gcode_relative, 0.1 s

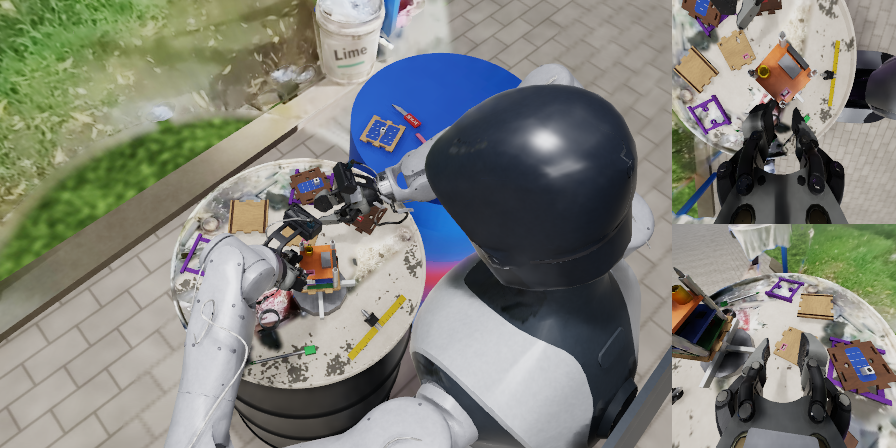R 489 -72 102, 51 81 -30, 83 -55 -8, 40. L 380 93 193, 4 -51 -86, -100 -7 0, 20. Camera -13 398 1192, 36 -37 -86, -72 -70 0

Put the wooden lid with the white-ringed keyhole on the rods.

T1 G91 G1 X0.6 Y0.5 Z-5.9 A-4.3 B4.0 C-2.6 S66.3
T2 G91 G1 X-0.7 Y1.4 Z4.9 A0.0 B0.1 C0.0 S19.8
